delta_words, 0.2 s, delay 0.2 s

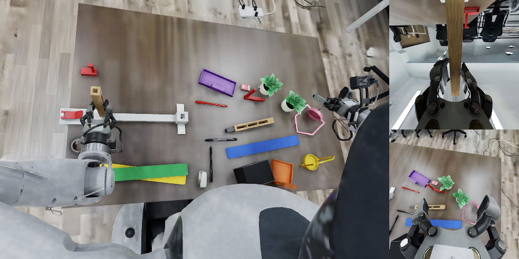R 657 608 335, -21 56 80, 97 0 25, 121. L -117 719 254, -5 26 96, -100 -1 -5, 26. Camera 875, 25 94 25, 97 -26 0

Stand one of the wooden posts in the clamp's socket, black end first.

L right 1 down 7 away 1 tipaway 0 close 26
